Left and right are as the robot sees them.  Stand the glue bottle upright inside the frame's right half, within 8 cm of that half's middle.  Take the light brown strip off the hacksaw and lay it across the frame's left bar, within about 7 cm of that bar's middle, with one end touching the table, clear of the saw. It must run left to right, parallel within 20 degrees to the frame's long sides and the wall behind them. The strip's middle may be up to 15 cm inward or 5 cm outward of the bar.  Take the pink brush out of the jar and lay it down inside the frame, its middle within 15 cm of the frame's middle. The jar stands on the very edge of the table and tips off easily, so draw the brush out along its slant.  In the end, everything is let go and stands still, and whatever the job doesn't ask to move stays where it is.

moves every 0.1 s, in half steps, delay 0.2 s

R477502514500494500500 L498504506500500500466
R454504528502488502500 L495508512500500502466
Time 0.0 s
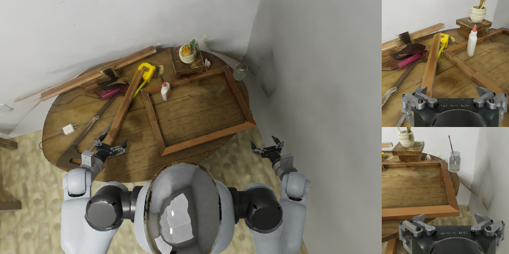C573 R583771324481560578597499524102e574730179 L414770325525558577596498471102e409720177

R424502546504480502500 L491512517502502502474e465492513
R411506553504476502500e575516546 L490512519502502502491e457488515
R399506560504474504500e585520563 L487518517
R393510560502472504500 L488518519500502502500
R391508563504472504500 L486518525502502504500
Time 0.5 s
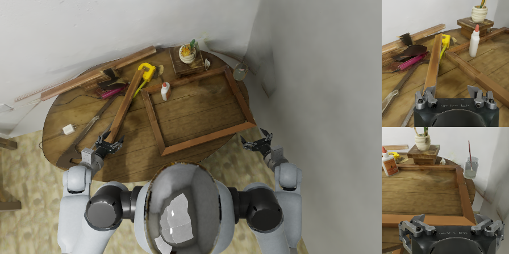C573 R568772333470558576593500537102e583734187 L413772329525558578595500470068e403720180

R394506566504472504500 L484520529e458498525
R395508564504472504500e561534611 L483520531502500504500e454496528
R395508564504472502500e557528619 L483524531502502506500
R395510562504470502500 L483524531
R395508564504472504500 L481524533502502504500
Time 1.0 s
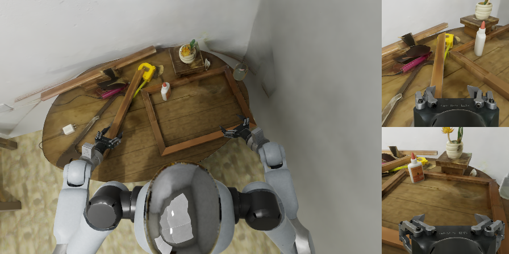C573 R541774349450555567581502558102e598743211 L409776335524558578595503469068e395721186

R396510566504472502500 L481522533e463502531
R394508566504472502500e502526631 L483522531502502504500e463498531
R396508568504474504500e493518632 L484520527
R397510564504472504500 L486520523502502504500
R395510564504472502500 L486514523
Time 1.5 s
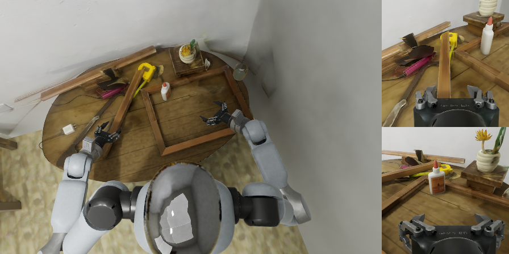C573 R515776364433551555564502577102e601751242 L406781343523557579594507467068e387723194

R396510566504474502500 L488514519
R399508564504474504500 L489512517e478496520
R405510563502476502500 L491512515502500502500e478492518
R424510552502480500500 L493508507
R439506541502484502500 L498506500
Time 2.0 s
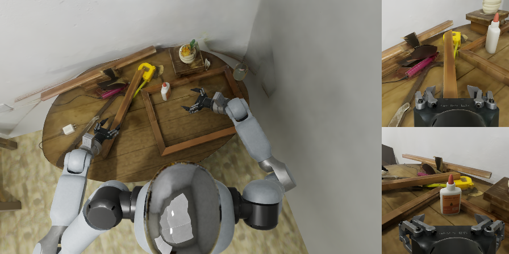C573 R489777379420547539544500590102e592754270 L403784348523556579594509467068e384724199

R470508524500492500500 L500502502
R491506509
hold
hold
hold
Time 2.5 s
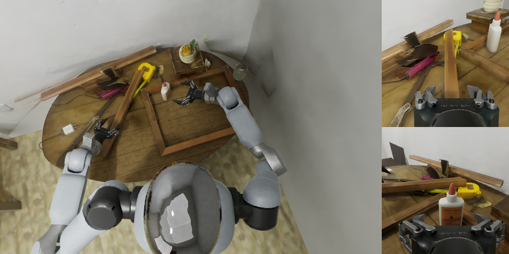C573 R479778386417546532536500593102e584753284 L403785349523556580594509467068e382724201

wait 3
R485516511 L505512514495502490500
R468530522 L512524529492502479500
R456536525 L511536543493500483500
R454536524500498500500 L514544545495500490500
R450534524 L518546552496500494500e483524561
R446532524 L518546556e485524563
R455524516 L517538541
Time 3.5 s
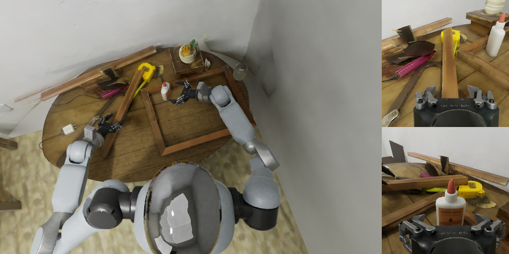C573 R470786391417546531535500594102e577753289 L406792358530556577594497465068e380730211

R467518511 L514528529
R485510509e497492514 L505514514
R494504504e507492511 L502506506
hold
hold
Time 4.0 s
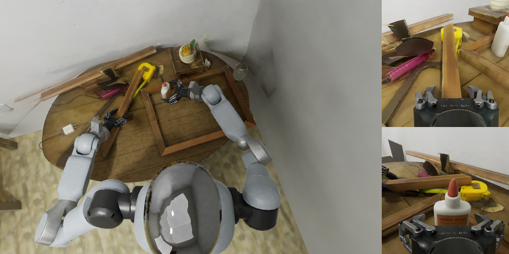C573 R462790394417546531534500594102e570753293 L409799367530557577594497465068e378734220

hold
hold
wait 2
R500498500500500502460 L500500498500500500460
R500498500500500502460 L500500498500500500460
R500500500500500500463 L500500500500500500460
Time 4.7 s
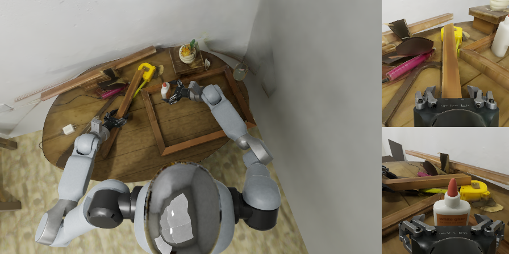C573 R462790394417546531534500594098e571752294 L409799367530557577594496465063e378734221

R500500500500500500482 L500500500500500500460
R500500500500500500488 L500500498500500500465
R500500500500500500488 L500500498500500500465
R500500500500500500488 L500500498500500500465
R506476500500502500490
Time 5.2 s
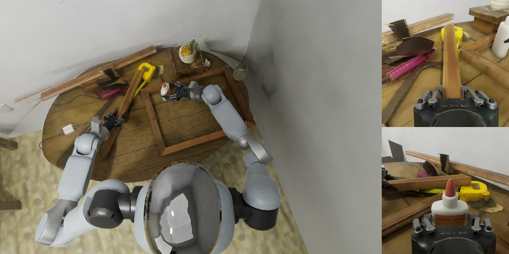C573 R462790394416546531534500594068e571752293 L409799367530557577594497466035e378734220

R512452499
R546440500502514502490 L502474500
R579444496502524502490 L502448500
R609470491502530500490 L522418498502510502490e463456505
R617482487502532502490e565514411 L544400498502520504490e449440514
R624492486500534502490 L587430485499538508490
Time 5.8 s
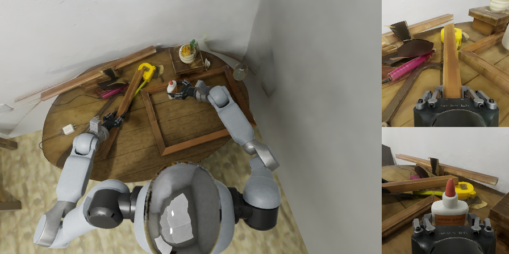C573 R474782394422547541546500589068e579754286 L410794365531558575594496465035e377732220

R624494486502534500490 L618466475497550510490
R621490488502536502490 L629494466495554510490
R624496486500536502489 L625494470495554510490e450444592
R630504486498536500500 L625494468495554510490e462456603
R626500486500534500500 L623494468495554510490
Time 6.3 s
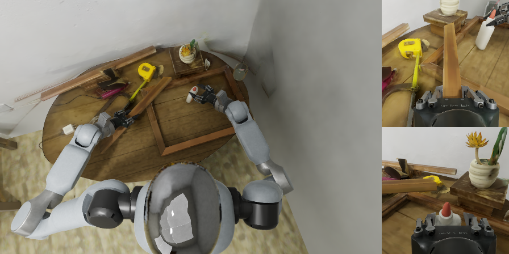C573 R505780392438545564571500570058e591756264 L434785359551564558575499434035e365719231

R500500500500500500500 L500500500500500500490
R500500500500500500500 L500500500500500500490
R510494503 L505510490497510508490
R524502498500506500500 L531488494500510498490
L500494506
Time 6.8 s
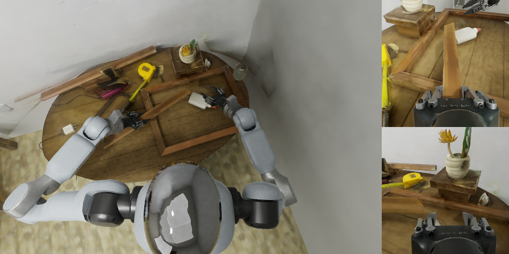C573 R520781391448546572581500559056e593757254 L448787353559568543558500419035e360714243

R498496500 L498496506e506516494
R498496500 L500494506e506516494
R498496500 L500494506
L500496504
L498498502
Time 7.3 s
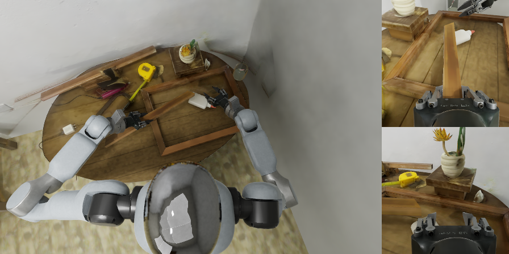C573 R522781391449546572582500558056e593756253 L450786353561568541557499418035e361715245

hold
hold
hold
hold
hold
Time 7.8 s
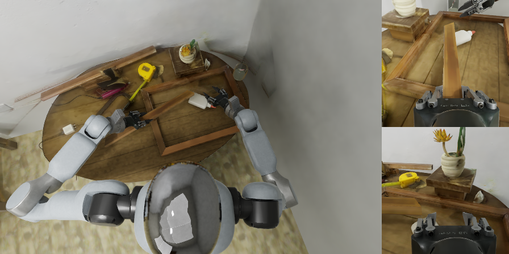C573 R522781391448546572582500558056e594756253 L450785354561568542557500418035e361716245

R517496487496492494536 L523500492500512502490
R534490475493484489536 L545500484500524504490
R551486468489474483527 L570502478498538504490
R553488464485468481509e597418538 L580508472498544506490
R539506469484466477500e586416557 L562534481500532504490
R522528472482462472500 L541560487500522502490
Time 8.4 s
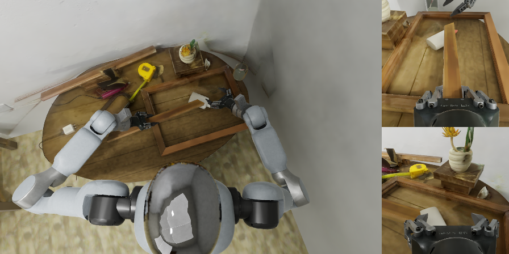C573 R527779385442554561572499569091e604749256 L460786349566570528538501408035e363719252

R492546479482464474500 L515564493496510502490
R475554492484468477500 L504546500
R460554495485472483500 L496522506e500498506
R464548501489478485500 L500508502e496492506
R482528505495488492500
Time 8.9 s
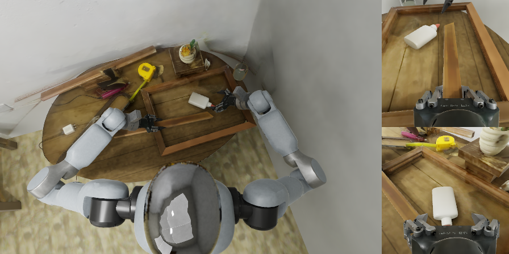C573 R526787378440573533546499589091e613736273 L468797346568571518525500403035e368727259

R494510504e501490518
R506504504e506490504
R506504502
R506504502
R506504500
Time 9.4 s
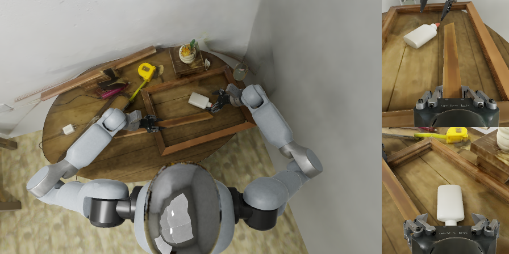C573 R522792378440576525539500592091e611734281 L468798347568571518526500403035e367726260

R504502500
hold
hold
hold
R485522507 L500504500500500500527
R469542516 L500506500500500500527
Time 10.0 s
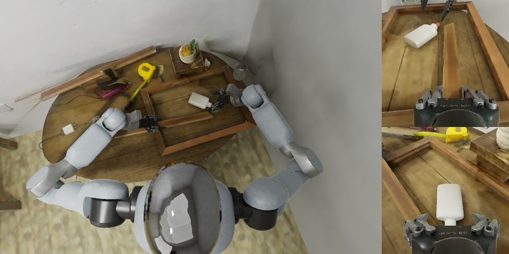C573 R523792378441577525539500592091e610735281 L468798347568571518526500403035e367725259

R455556516 L480482494500500500525
R452558518500498502500 L463458487500500500509
R463548515 L439432483
R473536510 L434420477
R487516507 L426416476
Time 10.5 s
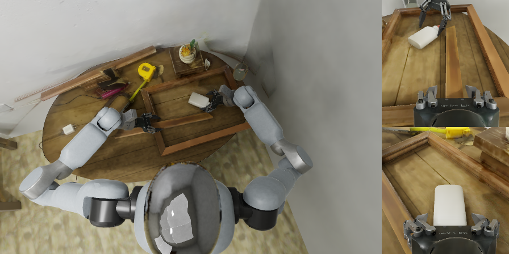C573 R514803382441576525539500592091e604739285 L462791346568571519526500403061e363718258

R494504504e499494512 L426416474
Re505490510 L438434477
L449448484
L473478486
L489500493
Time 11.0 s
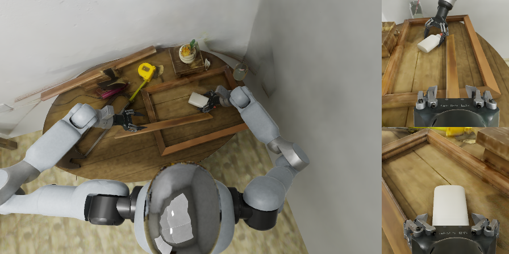C573 R512806383441576525539500592091e602739287 L445770342569570519526501403061e354688252

L501508490
L501506492
L500506494
L500508494
L502504494
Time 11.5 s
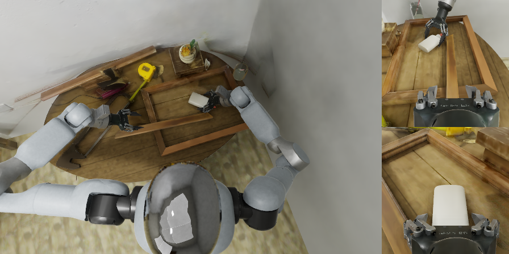C573 R512806383441576525539500592091e602739287 L443768341568571519526501403061e354677254

hold
hold
hold
hold
R500502500500498500460
R500502500500498500460
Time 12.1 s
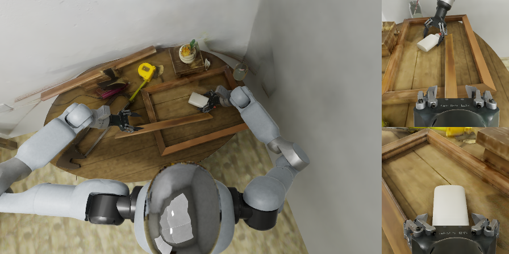C573 R512806383440576525539500592091e602739287 L443769340568571518525501403061e354677254

R500500500498500498470
R500500498500500498484
R498500498500498500484
R498500498500498500484
R500476500502496494490
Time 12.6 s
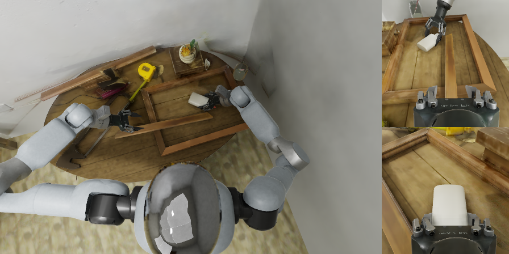C573 R512806383441577525538500592069e602738288 L443769340568571518526501403061e354677254

R500450502507490491490
R500410504513480483490
R502390504518476477490
R507404507524468472490
R516436503525464466490
